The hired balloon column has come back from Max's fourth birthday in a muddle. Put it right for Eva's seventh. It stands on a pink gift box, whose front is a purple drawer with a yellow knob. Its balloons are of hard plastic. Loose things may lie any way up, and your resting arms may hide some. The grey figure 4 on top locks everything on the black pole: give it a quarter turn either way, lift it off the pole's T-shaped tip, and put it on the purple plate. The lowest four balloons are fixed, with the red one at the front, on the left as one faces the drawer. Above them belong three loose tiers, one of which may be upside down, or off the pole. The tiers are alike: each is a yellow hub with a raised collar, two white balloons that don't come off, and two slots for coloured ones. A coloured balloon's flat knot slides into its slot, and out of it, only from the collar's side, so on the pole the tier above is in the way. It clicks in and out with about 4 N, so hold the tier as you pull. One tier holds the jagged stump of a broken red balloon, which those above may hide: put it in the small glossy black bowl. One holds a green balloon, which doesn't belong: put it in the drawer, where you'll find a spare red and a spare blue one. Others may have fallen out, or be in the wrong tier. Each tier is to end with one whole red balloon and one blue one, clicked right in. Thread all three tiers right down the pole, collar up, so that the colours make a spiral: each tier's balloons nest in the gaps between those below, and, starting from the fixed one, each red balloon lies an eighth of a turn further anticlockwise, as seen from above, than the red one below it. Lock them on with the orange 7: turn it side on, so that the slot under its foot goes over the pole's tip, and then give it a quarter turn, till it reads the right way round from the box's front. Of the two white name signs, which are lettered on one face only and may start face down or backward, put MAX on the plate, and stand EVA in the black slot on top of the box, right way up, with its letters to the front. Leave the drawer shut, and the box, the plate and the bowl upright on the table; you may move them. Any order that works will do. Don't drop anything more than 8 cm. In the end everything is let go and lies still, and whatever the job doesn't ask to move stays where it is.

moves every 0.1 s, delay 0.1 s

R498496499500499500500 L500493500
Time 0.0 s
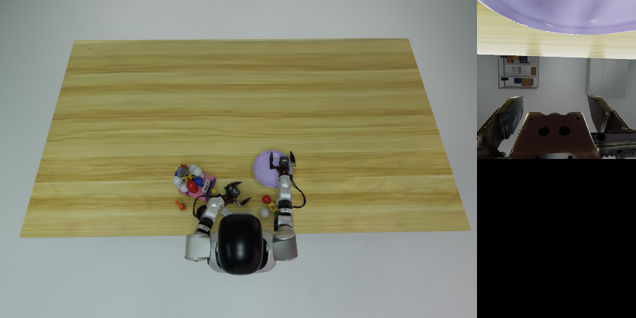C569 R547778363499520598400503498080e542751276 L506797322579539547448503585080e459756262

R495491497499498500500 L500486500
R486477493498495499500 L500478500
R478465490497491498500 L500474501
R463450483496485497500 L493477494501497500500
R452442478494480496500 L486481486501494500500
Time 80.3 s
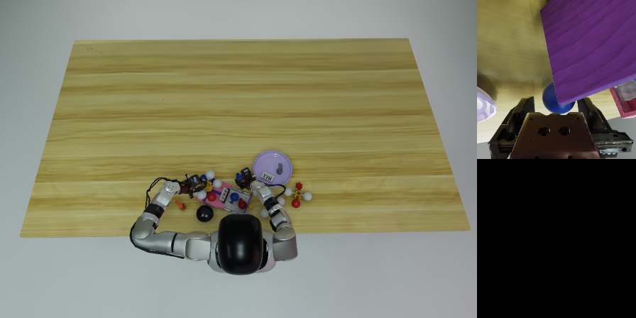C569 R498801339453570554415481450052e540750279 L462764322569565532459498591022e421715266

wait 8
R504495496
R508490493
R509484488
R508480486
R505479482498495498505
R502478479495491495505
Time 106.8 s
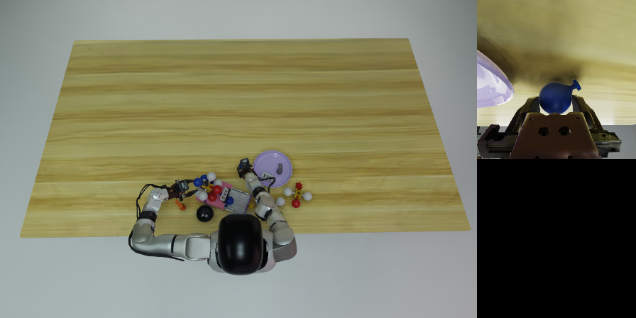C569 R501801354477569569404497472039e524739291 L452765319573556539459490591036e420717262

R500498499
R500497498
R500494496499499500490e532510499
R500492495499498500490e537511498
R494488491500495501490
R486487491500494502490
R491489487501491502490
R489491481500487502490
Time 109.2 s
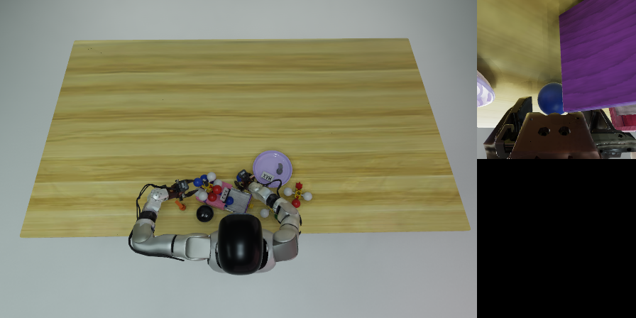C569 R498801339456570556420497440058e545744285 L452765319573556539459490591036e420717262

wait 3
R503496497
R507491493
R510485487
R509481483
R512479483498502502481
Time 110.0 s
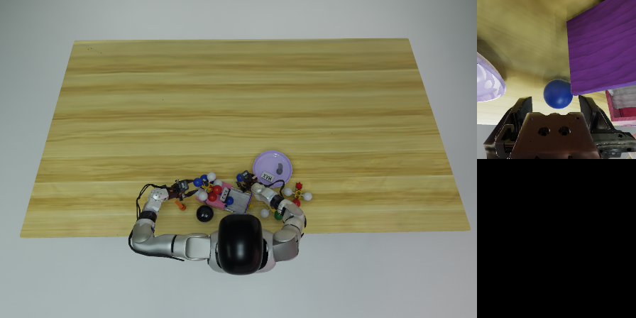C569 R502797336457570557420499441058e552743282 L452765319573556539459490591036e420717262

R514479484498504503481
R530480486498512504490
R543481487498520506500
R557483486498526506500
R563483487499530506500
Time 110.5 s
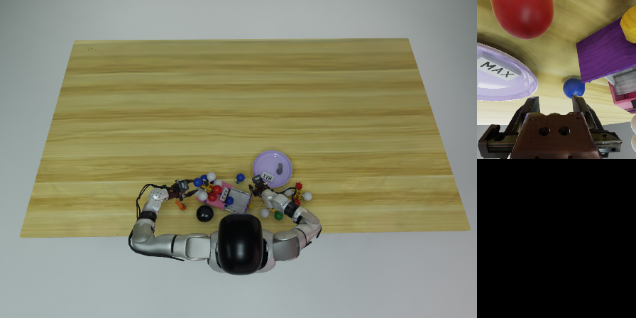C569 R519791328468571563409494460040e565739272 L452765319573556539459490591036e420717262

R567486486500531504500
R568489485500530502500
R569492482501529499500
R569495480501529497500
R560499483501525496500
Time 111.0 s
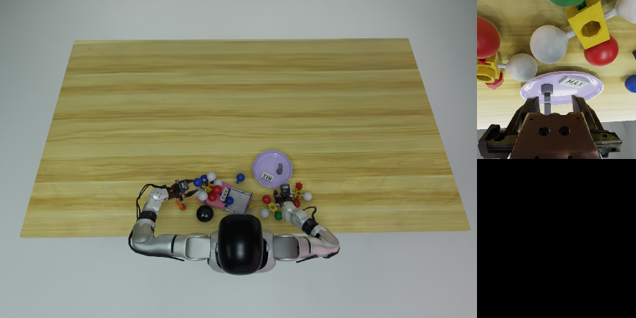C569 R550788317499572569400495504040e575732257 L452765319573556539459490591036e420717262

R553502487501521496500
R538507494501514496500
R529510498500510496500
R516507500499505498500
R509505498
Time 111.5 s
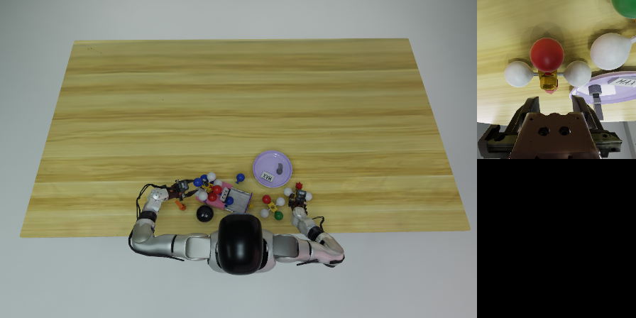C569 R564790314516571569403499524040e576730251 L452765319573556539459490591036e420717262

R505503498
R505502498
R504502497
R504502497
R504502497
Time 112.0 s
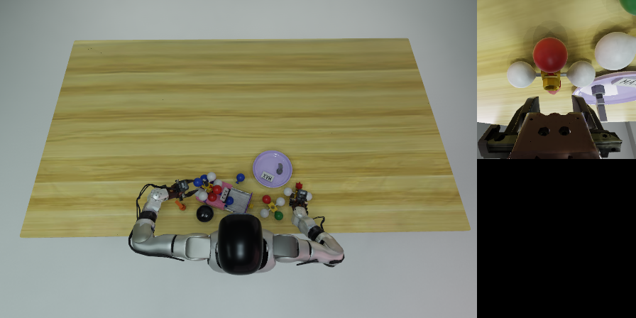C569 R564790314516571569403499524040e576730251 L452765319573556539459490591036e420717262

R503502498
R502501498
hold
hold
hold
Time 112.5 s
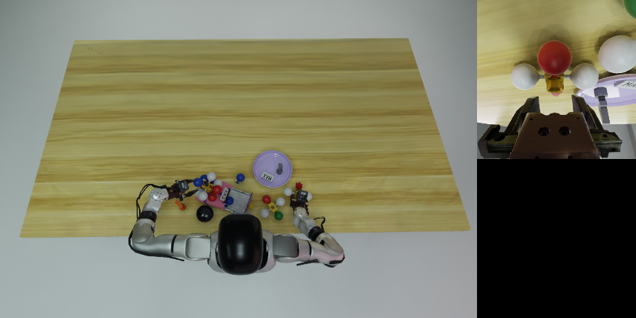C569 R565791313517571568403500525040e576730252 L452765319573556539459490591036e420717262

hold
R501504504498500501500
R502508507496500502500
R504513510495501501500
R503515509496501501500
R503515509
R503513508
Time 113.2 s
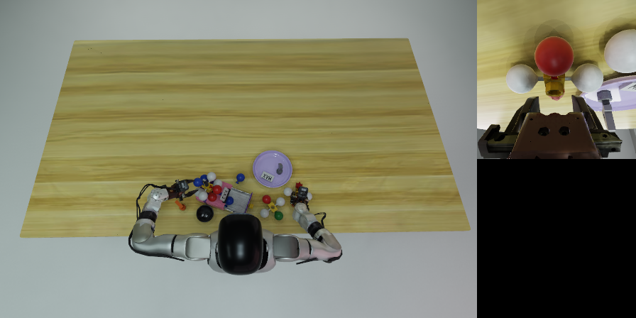C569 R567795318516574565403499526040e575732255 L452765319573556539459490591036e420717262

R502509505499500500460
R501505502499499500460
R499502501500499500476
R499502500500499500479
R499502500500499500479
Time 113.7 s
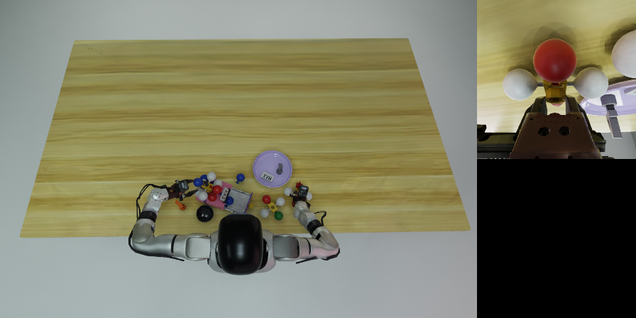C569 R567797319516575564403498526022e574734256 L452765319573556539459490591036e420717262

R499502500500500500479
R499502499
R499502499
R498502499
R499501499
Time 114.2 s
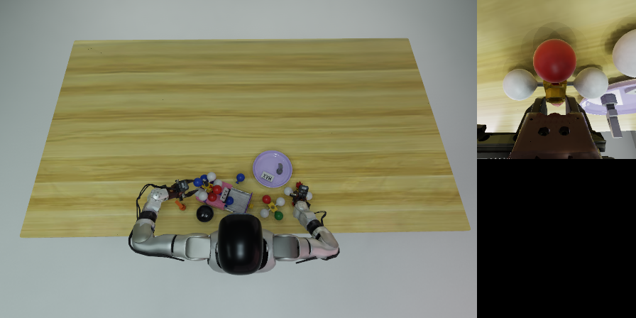C569 R567797320516574565403498526022e575733256 L452765319573556539459490591036e420715261

R499502498
R499502498
R499501498
R499501498
R499501498
R499491499 L504490499502502501510
R499481498 L507480498504505503510
R492469499501495502490 L516461497507511506505
R486457506506490503490 L522448497510515507500
R466446506509479506490 L533437494514521510500
R450440502510470509490 L541433492516526513500
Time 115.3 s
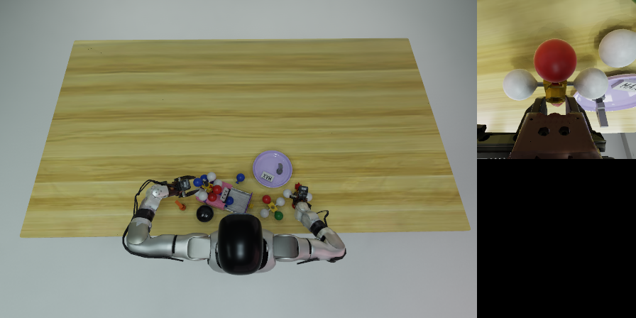C569 R563787316507576565401497513022e578724255 L458748318573560533477475594045e420706261

R437434500512462511490 L548440491518530515500
R431433499513458513490 L549449491519530516500
R428433498514456514490 L546470493518528517500
R429434496513456513490 L541485495517524517500
R429435495514455513490 L538506498513519516500
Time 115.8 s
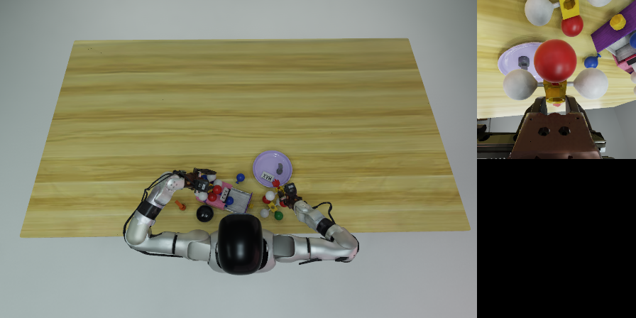C569 R539765314459566563410484459022e580709256 L478727314573565520524449583045e421703266

R430437492513454512490 L536520501511515514500
R438446490511458510490 L529526503506509510500
R447453489510463508490 L520525504503504506500
R465469492506474505490 L509515504501500503500
R477479496504482503490 L504507502
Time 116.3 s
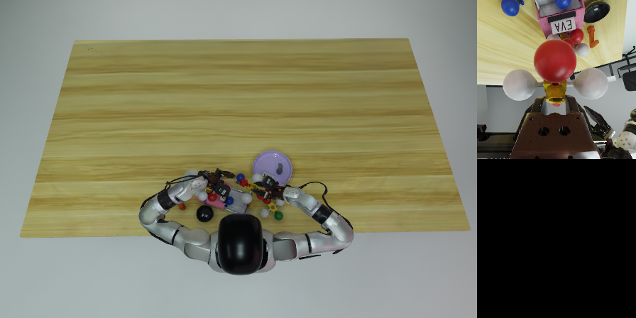C569 R509741311417546531457483411022e579712265 L492733314567573515546444569045e426711280

R490488501503492502490 L501501502
R496490503503497502490
R500492504503500501490
R499491504504500502490
R499491505504500502490
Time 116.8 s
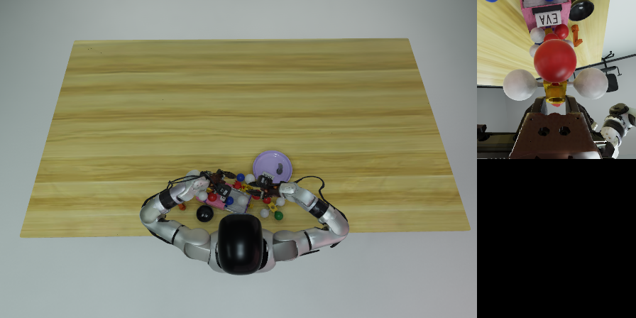C569 R506739309413546521468482407022e578715270 L493734314566574515546444569045e426712281

R499490506504501502490
R499491505504501502490
R500494503503501501490
R500496502
hold
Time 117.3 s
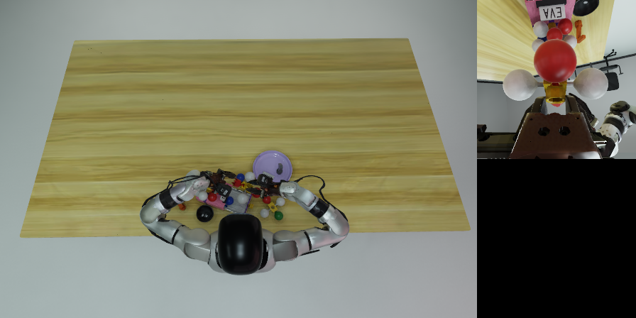C569 R506737311413544523468486407022e578715270 L493734314566574516546444569045e426712281

hold
hold
hold
L503504501501501502500
L507508502502501504500
L509512503501501504500
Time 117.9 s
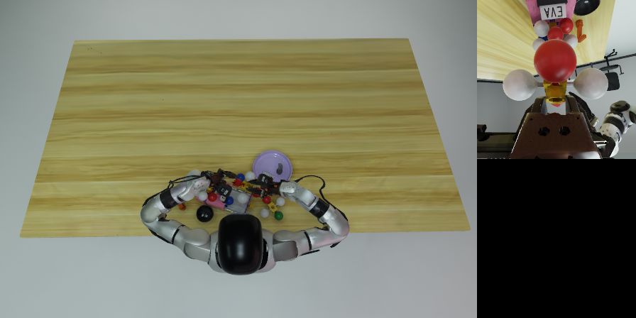C569 R506737311413543524467485407022e578715270 L494735315565574516548444567045e427712282

L508514503
L507513504
L507512504
L504507503500499501460
L501503502501499501460
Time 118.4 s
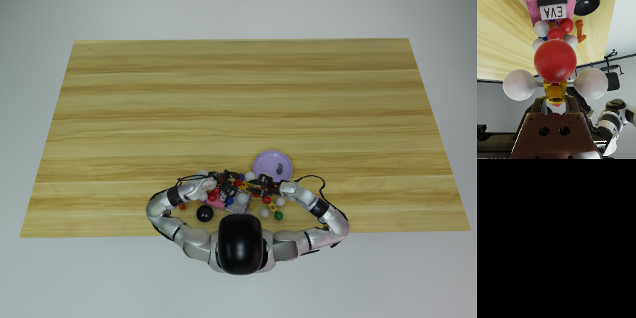C569 R506737311413544523468485407022e578714270 L498740315563576516550445567031e430714286

L499501501501499500469
L499501500500499500471
L499501500500500500471
L499501500500500501471
hold
